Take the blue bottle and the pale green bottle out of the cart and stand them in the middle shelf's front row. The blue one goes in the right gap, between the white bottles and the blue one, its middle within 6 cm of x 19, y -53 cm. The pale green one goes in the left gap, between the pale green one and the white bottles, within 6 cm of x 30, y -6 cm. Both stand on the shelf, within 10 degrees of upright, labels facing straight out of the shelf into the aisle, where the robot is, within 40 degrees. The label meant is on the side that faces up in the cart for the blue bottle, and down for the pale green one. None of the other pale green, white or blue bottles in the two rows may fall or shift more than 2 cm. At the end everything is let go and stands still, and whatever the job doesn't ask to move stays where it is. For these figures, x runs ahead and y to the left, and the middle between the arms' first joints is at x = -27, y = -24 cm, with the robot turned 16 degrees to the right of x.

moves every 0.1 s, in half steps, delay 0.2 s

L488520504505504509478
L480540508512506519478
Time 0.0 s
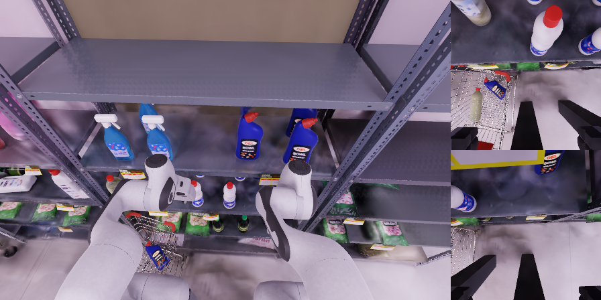C550 R556709348500600503600501493079e550626231 L443709353500600502600500494078e436626236

L465566511517510529493
L455586509518512536509
L462576504513508529500
L457578504511510530500
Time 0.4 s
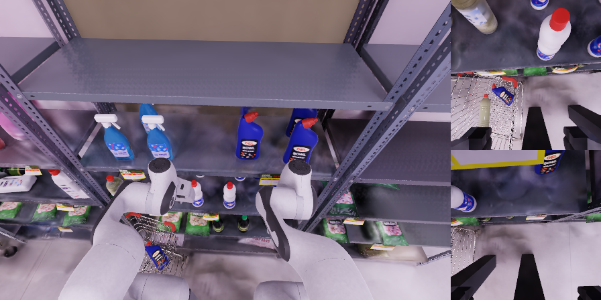C550 R556709348500600503600501493078e550626231 L440713355491599509599510490056e437626236

L452578507512512532500
L456570507508512529500
L451576505504514529500
L446578508502516530500
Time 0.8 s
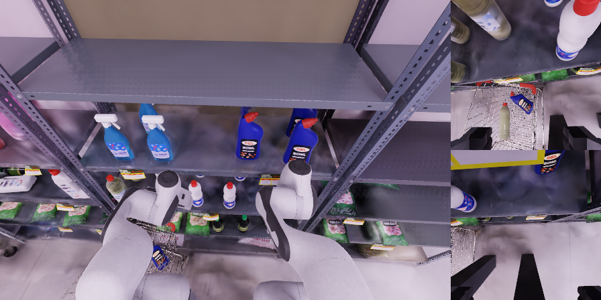C550 R556709348500600503600501493078e550626231 L433723356476596517595526485056e442625240

L447576507499516528500
L445582499492518524500
L444584491488520520500
L444584486484520517500
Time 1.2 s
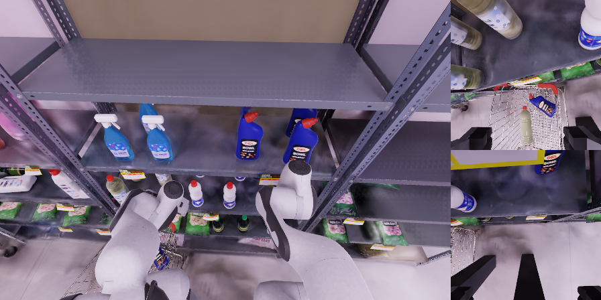C550 R556709348500600503600501493078e550626231 L425732357462590521588542477056e448622249

L443584480480520513500
L443584477478522509500
L445580481476520506500e441490609
L445582485474520502500e422494612
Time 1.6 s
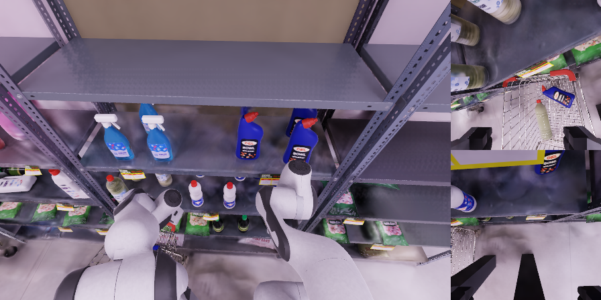C550 R556709348500600503600501493078e550626231 L414744353453586519577551462056e448620264

L445584490473520500500
L441586490470518499500
L438590489470518498500
L436594490471516497500
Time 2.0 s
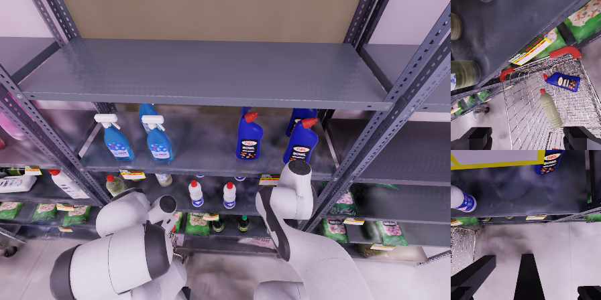C550 R556709348500600503600501493078e550626231 L406753349451586513570548447056e440620276

L436596490471518497500
L450578494478512496500
L453582495478512496500
L450584494478514496500
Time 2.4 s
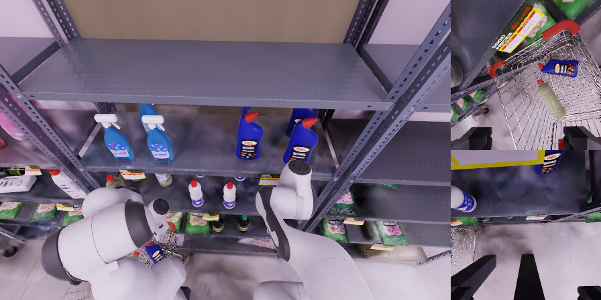C550 R556709348500600503600501493078e550626231 L398763347452587507565541436056e430621287

L444592491476518497500
L453578492479514495500
L455586492481514494500
L454590494482516496500
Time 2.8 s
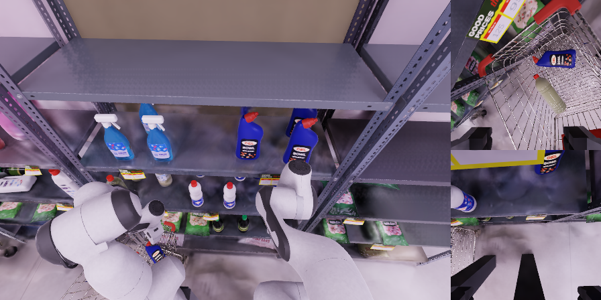C550 R556709348500600503600501493078e550626231 L391772346453588502561535429056e419626296

L451598492480516497500
L461584493484512495500
L461590493484512495500
L458594492484514495500
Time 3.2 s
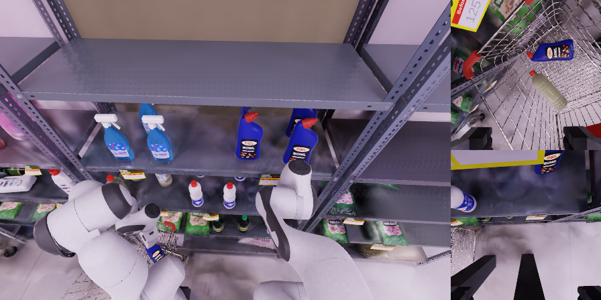C550 R556709348500600503600501493078e550626231 L385782344454589499556528422056e409632304

L453602492484516495500
L462588492487512496500
L465592493488512495500
L465598493489512497500
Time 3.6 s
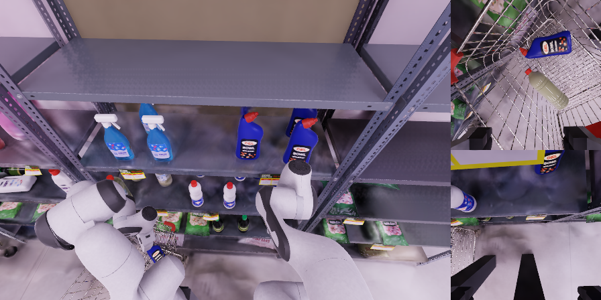C550 R556709348500600503600501493078e550626231 L380792343455589496552522418056e400640310

L462606492487514497500e445592551
L470590493489510497500e457578542
L472594494490510498500
L474598498492512497500
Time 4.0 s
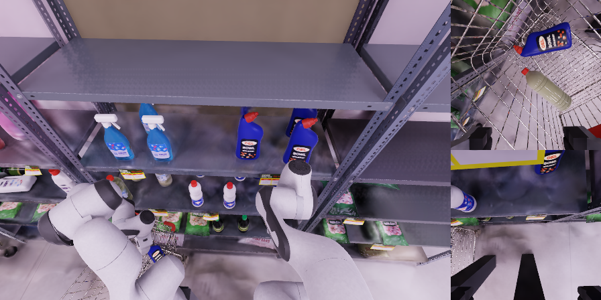C550 R556709348500600503600501493078e550626231 L375803342456590494548518414056e393650315

L472606499492514497500
L477590498493512499500
L478596496493510499500
L478602496493510499500
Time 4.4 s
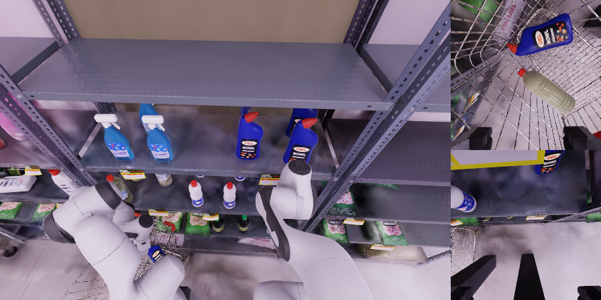C550 R556709348500600503600501493078e550626231 L371814341457590493544514412056e388660319

L474610498493512499500
L479592498494510501500
L480596497494510501500
L480602497494510501500
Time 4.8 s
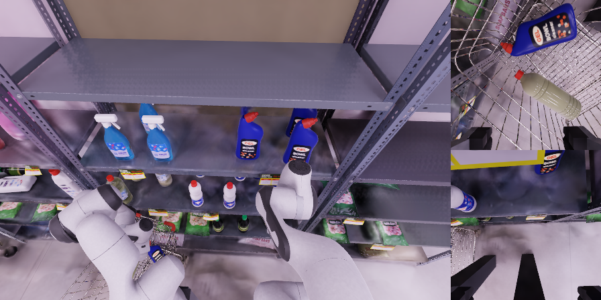C550 R556709348500600503600501493078e550626231 L369826341457590492541512410056e384671323

L479610498496510500500
L482592496496508502500
L484598495496508502500
L485598497496508502500
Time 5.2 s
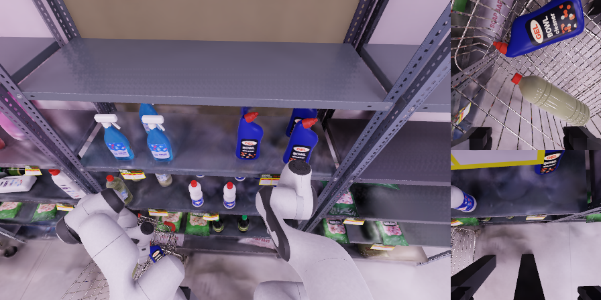C550 R556709348500600503600501493078e550626231 L366837341456589492538510408056e381682325

L485598497496508502500
L487588496496508502500
L488580495498506501500
L489570497498506501500
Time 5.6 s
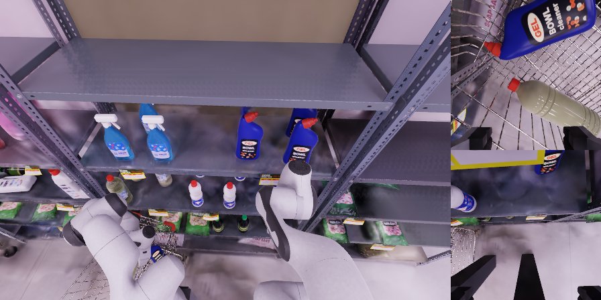C550 R556709348500600503600501493078e550626231 L364850340455589492535510407056e379694326

L489560497
L490552498
L491544496
L493540495498504501500
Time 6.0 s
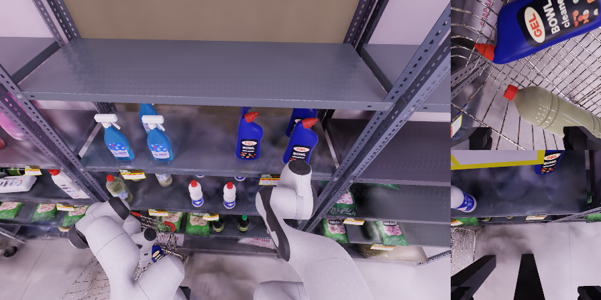C550 R556709348500600503600501493078e550626231 L364856340454589492534510406056e379701326

L493538495
L493536495498506501500
L495536494
L495530494
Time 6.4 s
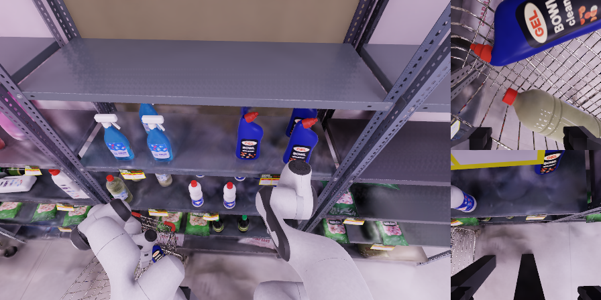C550 R556709348500600503600501493078e550626231 L363860340454588493534510406056e379704326

L496524493
L496520493
L496516493
L496514493
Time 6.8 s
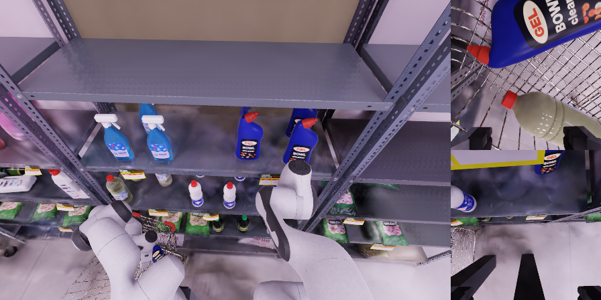C550 R556709348500600503600501493078e550626231 L363862340454588493533510406056e379707326

L496514493
L496514493
L497510495
L499506498
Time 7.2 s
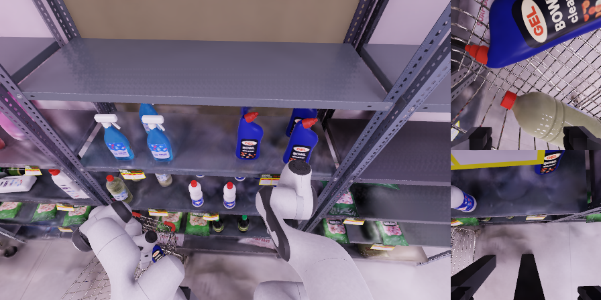C550 R556709348500600503600501493078e550626231 L363863340454588493532509406056e379707326

hold
L502498504
L502498504
L502498504
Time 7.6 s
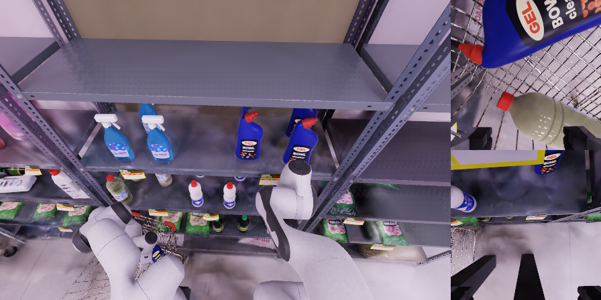C550 R556709348500600503600501493078e550626231 L362864339453588493531509405056e379709325

L502498504
L504498503
hold
hold
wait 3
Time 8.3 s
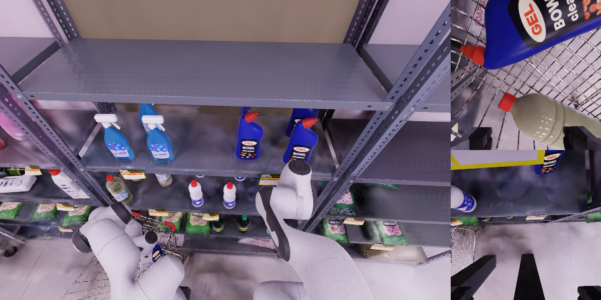C550 R556709348500600503600501493078e550626231 L362864340454588493531509405056e379710325

L492520511502498504509
L484542526505498506509
L478568536508498507505
L475588542511498508500
L476590537510498506500
L476594532511496508500
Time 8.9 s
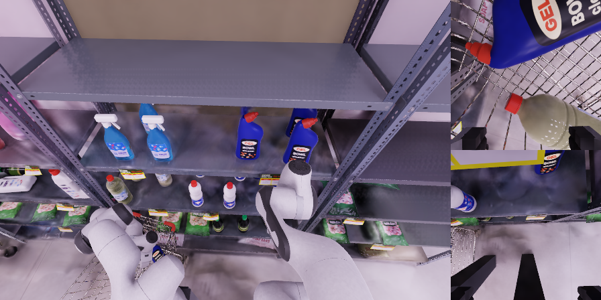C550 R556709348500600503600501493078e550626231 L360868343451587495531512406064e379713325

L473594530511496508500
L470582516508496507500
L470572502506494504500
L484556477503492501500
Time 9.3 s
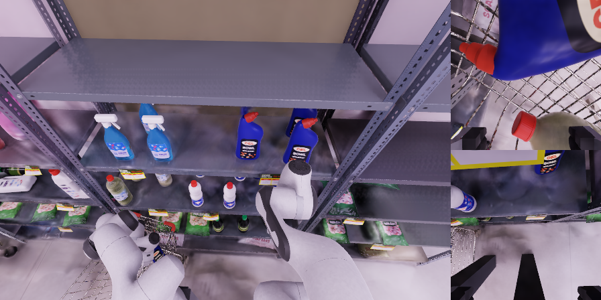C550 R556709348500600503600501493078e550626231 L357879347447585498532517407064e381725323

L495542460501492497500
L515530445496492493500
L526520437495492491500
L534508440495492489500e498494501
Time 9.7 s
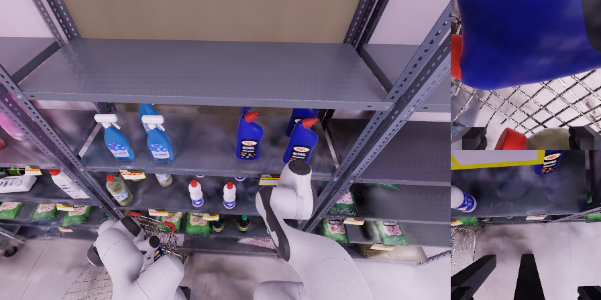C550 R556709348500600503600501493078e550626231 L356887342447585496536517408064e382733319

L540502434494490488500e496486506
L542496429493488486500
L541492423492486484500
L538486420492484484500
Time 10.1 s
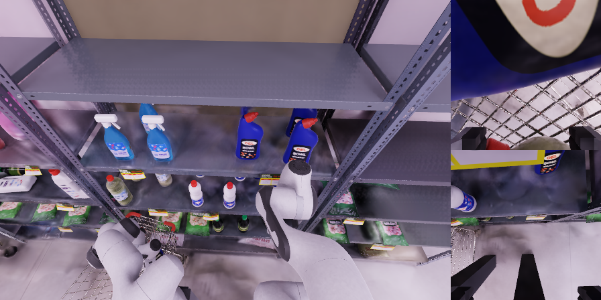C550 R556709348500600503600501493078e550626231 L360889337450586493538514408064e381734318

L532482418492482484500
L528480414490480485500
L525480409488480486500
L527476412487478489500
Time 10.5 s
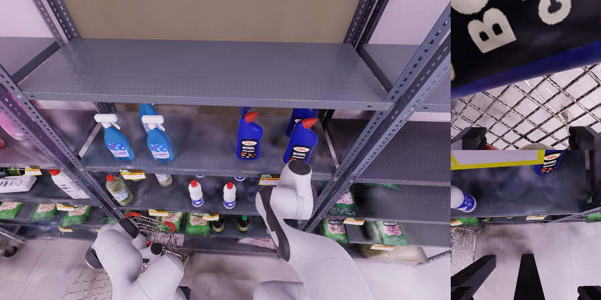C550 R556709348500600503600501493078e550626231 L367889327457589487543507410064e380733318

L530474419487478489500
L531464450486476491500
L529454483487474496500
L509444509485476501500
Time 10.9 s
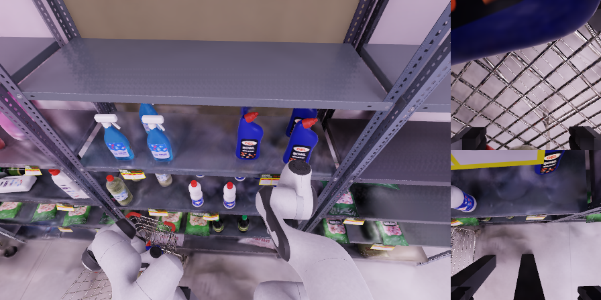C550 R556709348500600503600501493078e550626231 L371889317461590479549501413064e379732317

L491436527483478506500
L469430536482478509500
L459426539481480512500
L453426535481480512500
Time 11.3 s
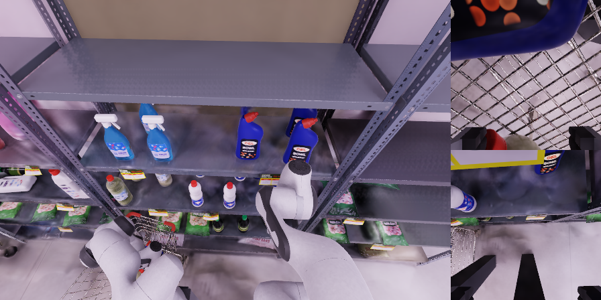C550 R556709348500600503600501493078e550626231 L373884318465588468560495420064e378727318

L451430532481480512500
L469448518486486507500
L486464507493492504500
L501478497496496500500
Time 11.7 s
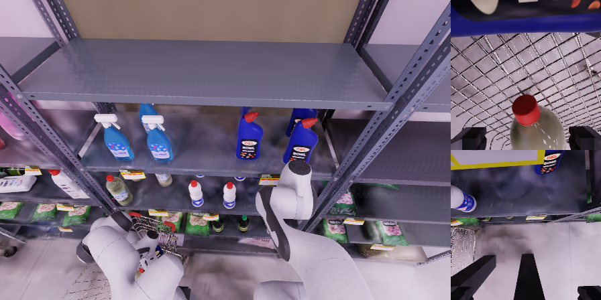C550 R556709348500600503600501493078e550626231 L365875324463583458568493427064e377721320

L507486492
L507488492
L504488495
L501488497
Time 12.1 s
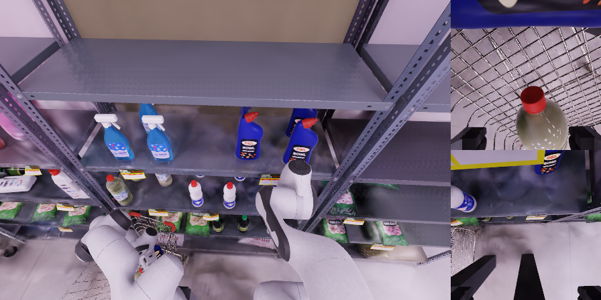C550 R556709348500600503600501493078e550626231 L364873325463582456569493428064e377719321

L498490501
L498492501
L498496501
hold
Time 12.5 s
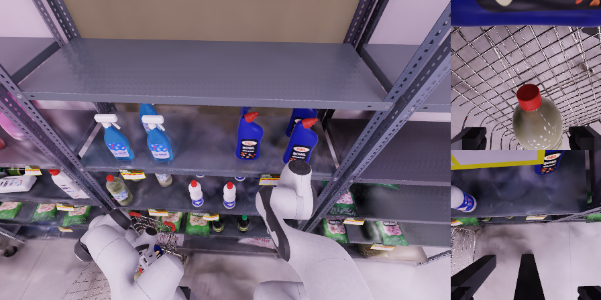C550 R556709348500600503600501493078e550626231 L364872325465582455570492430064e377718321

hold
hold
hold
hold
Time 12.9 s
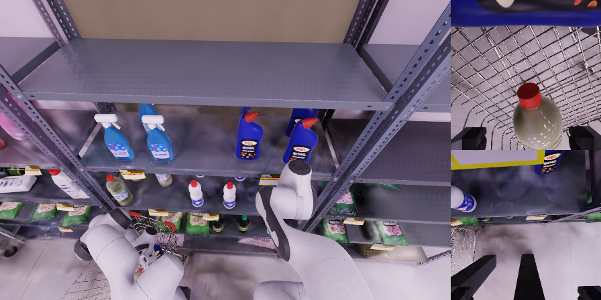C550 R556709348500600503600501493078e550626231 L364872325464582455570492429064e377717321

hold
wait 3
L504520500501494502491
L510538497502490504491
L509558495503484505500
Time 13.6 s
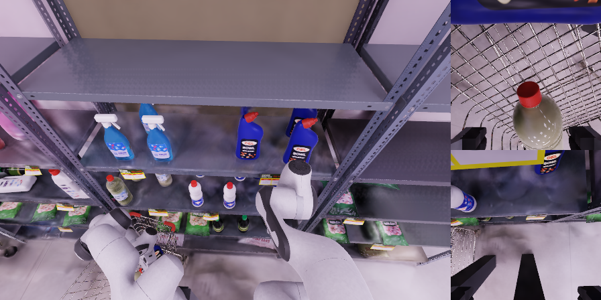C550 R556709348500600503600501493078e550626231 L364872324464581454570491430053e377718321

L508570494504480507500
L506568495504482507500
L499562494504482507500e518564491
L493554495504482507500e515556490
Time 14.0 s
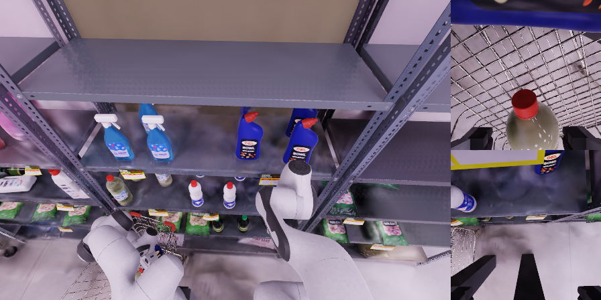C550 R556709348500600503600501493078e550626231 L365876323466581452575493434055e378722321

L487546496504484507500
L486540498505488506500
L487536497505488504500
L491536496505488504500
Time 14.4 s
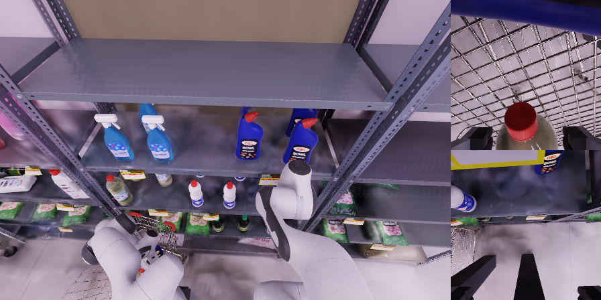C550 R556709348500600503600501493078e550626231 L365882322468580450580494440055e379728320

L492534493506488504500
L491534491506488504500
L494530492505490502500
L495526496504492500500
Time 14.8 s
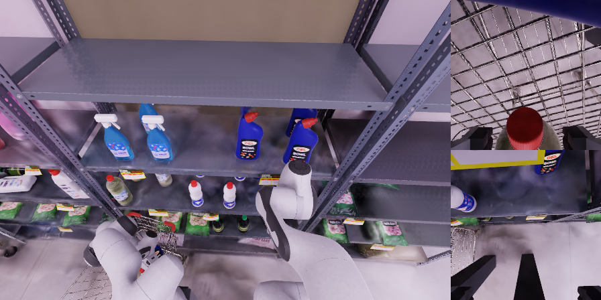C550 R556709348500600503600501493078e550626231 L363884321468580449582496443055e380730319

L497522499504492500500
L497518499504494500500
L498518501504494500500
L499516498504494498500
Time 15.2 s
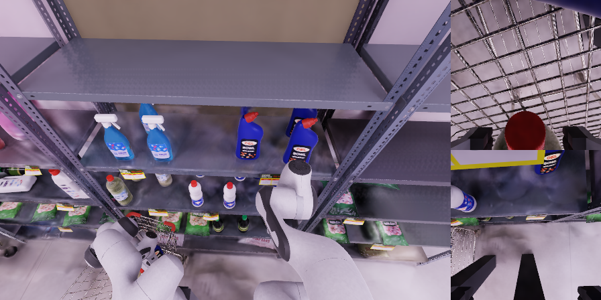C550 R556709348500600503600501493078e550626231 L363886320468580448583497444055e380732318

L500514500504496498500
L503512501
L504508503
L503504505
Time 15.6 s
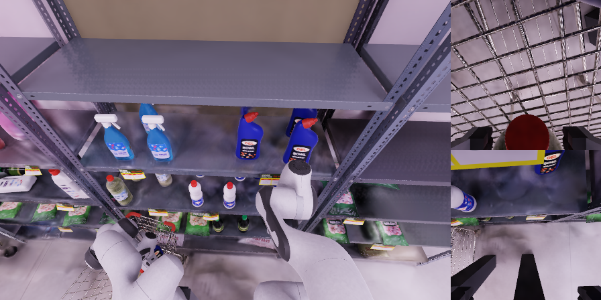C550 R556709348500600503600501493078e550626231 L362887319469580448584498446055e380733317

L504502503
L504500500
L504500498
hold
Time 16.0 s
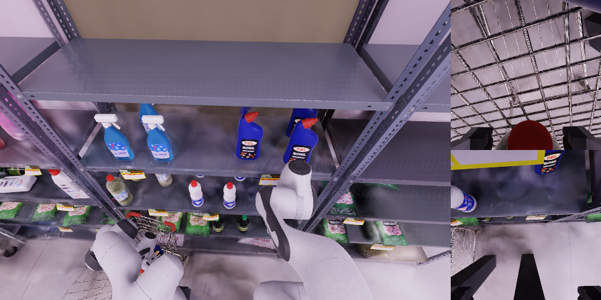C550 R556709348500600503600501493078e550626231 L362888320470581449585498447055e380734317

hold
L498496501
L496496502
L496496502
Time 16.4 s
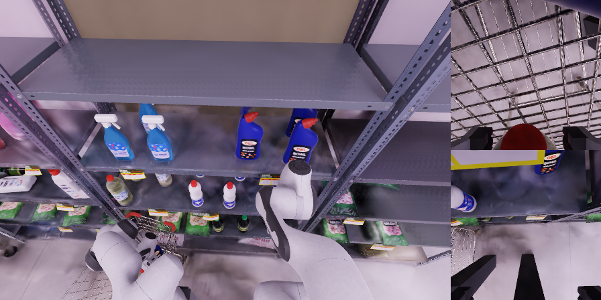C550 R556709348500600503600501493078e550626231 L363888320470581449585498447055e380735316

L496496502
L496496502500500500460
L496496502500500500460
L496496502500500500463
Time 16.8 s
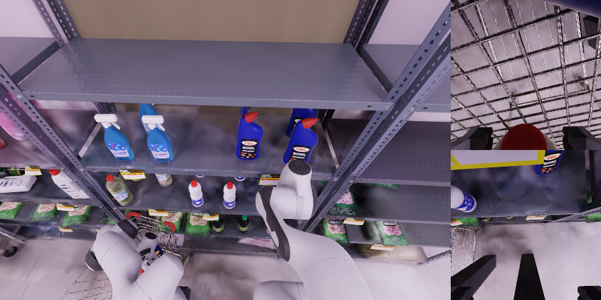C550 R556709348500600503600501493078e550626231 L363888320470581449584498446038e380735316

L498496501500500500471
L498496501500500500471
L498496501500500500471
L497474499499500503490
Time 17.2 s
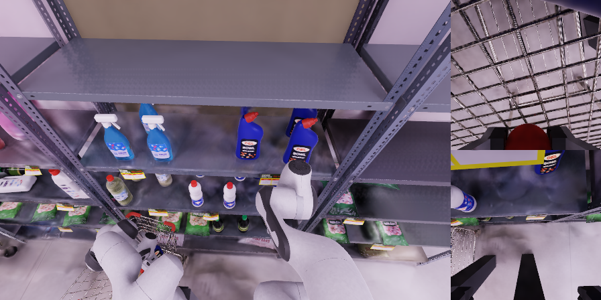C550 R556709348500600503600501493078e550626231 L363888320470581449584498446030e380734317

L499452498496500505490
L499418494490500507490
L500386491488498511490
L501350484483498515490
L502324477479496520490e502336562
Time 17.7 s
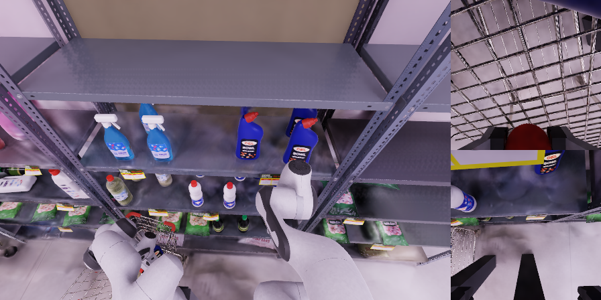C550 R556709348500600503600501493078e550626231 L363885320470581449584497446030e379731317

L506352477480498517490e510364555
L510342472478496518490
L510332463475492522490
L511316456473488523490
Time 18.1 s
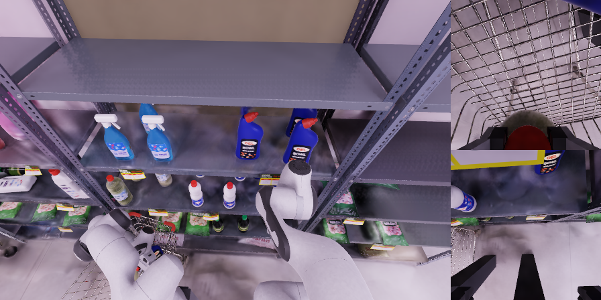C550 R556709348500600503600501493078e550626231 L362869320468578446585497447030e376715321

L509350461478490518490
L512344462478488518490
L519336463476486519490
L524318463474482520490e545350513
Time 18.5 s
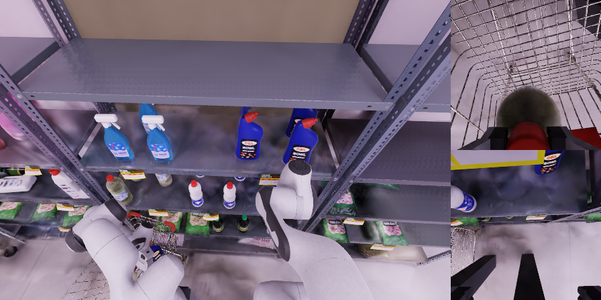C550 R556709348500600503600501493078e550626231 L362849316467571438587497451030e377698324

L521350471478486518490e543376514
L523338475477484516490
L523324470472480516490
L518354470476484515490
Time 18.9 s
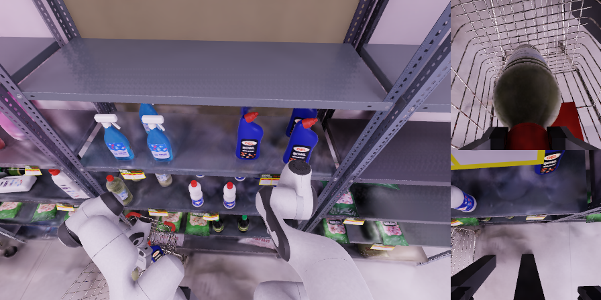C550 R556709348500600503600501493078e550626231 L365833314470566431591498459029e379683324

L523342475475480513490
L528330476472474512490
L525360478476480510490
L530348480478474509490e553392475
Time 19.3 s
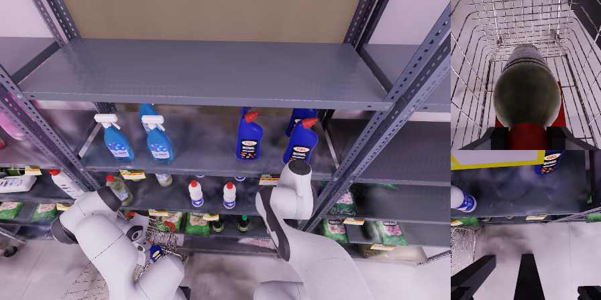C550 R556709348500600503600501493078e550626231 L367819313475560424595499468029e383672323

L535336480477466507490
L529362478479472506490
L530356480479468506490
L533352481479460504490
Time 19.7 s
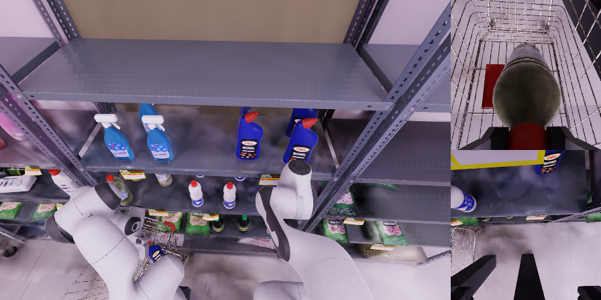C550 R556709348500600503600501493078e550626231 L371801312487554417599499484029e387660319

L538348483479452502490
L538348483482448500490
L538354487484448499490
L541360488484446499490
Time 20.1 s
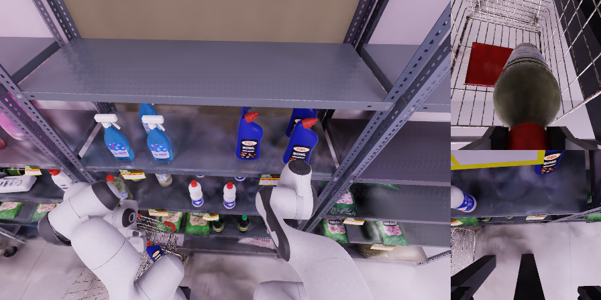C550 R556709348500600503600501493078e550626231 L374786312505550413600500505029e391650314

L543368492486446498490
L546374497485446497490
L545380504487446496490
L547384512487446496490
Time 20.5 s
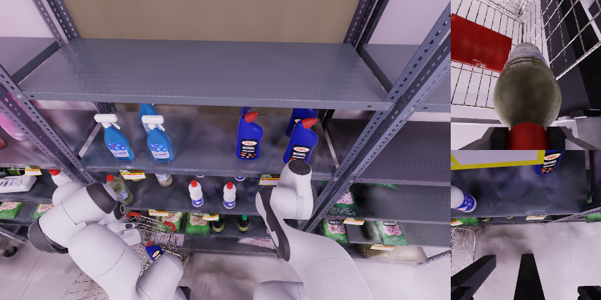C550 R556709348500600503600501493078e550626231 L377773313526548416596500529029e394643308

L549390520487446496490
L549394526484444495490
L551400530483444493490
L555404533484444490490
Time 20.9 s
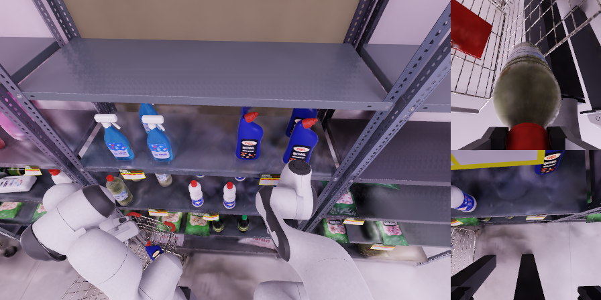C550 R556709348500600503600501493078e550626231 L381762315548547426584498554029e397638302

L555410537484444490490e530474480
L554412540486444489490e533474481
L556414543485444488490
L558416547484446486490
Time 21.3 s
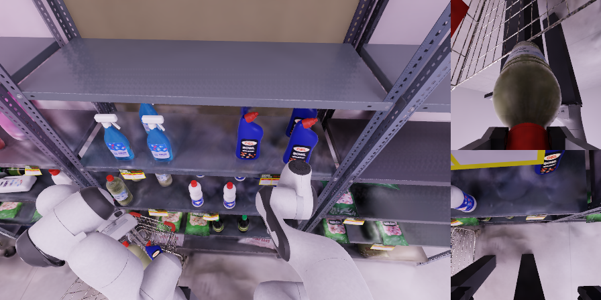C550 R556709348500600503600501493078e550626231 L387754320568544442566498575029e399635299

L561418549486446485490
L562420551486446482490
L564420550488446481490
L563420549489446479490
